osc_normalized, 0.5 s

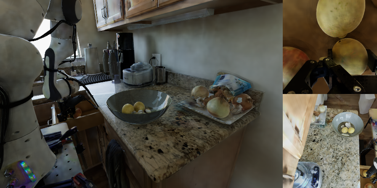R 152 450 -140, 1 2 -100, -70 -71 -2, 60. Camera 112 -474 348, 52 77 -36, 82 -57 -3

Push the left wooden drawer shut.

[0.002, 0.000, 0.000, 0.002, 0.011, 0.003, -0.62]
